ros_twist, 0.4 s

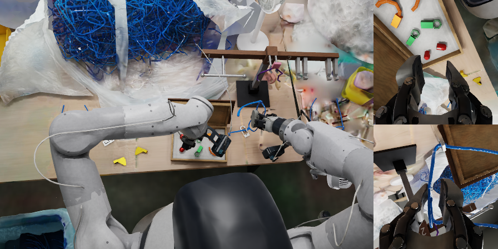R 435 -178 152, 53 48 -69, -28 88 39, 17. L 350 40 116, -1 0 -100, -87 48 1, 34. Camera 45 54 1144, 34 0 -94, 2 -100 0

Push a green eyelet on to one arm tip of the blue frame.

right_twist: {linear: {x: 0.000, y: 0.000, z: 0.000}, angular: {x: 0.00, y: 0.00, z: 0.00}}
right_gripper: {position: 0.000}
left_twist: {linear: {x: 0.050, y: -0.015, z: -0.022}, angular: {x: 0.04, y: -0.28, z: -0.66}}
left_gripper: {position: 0.036}
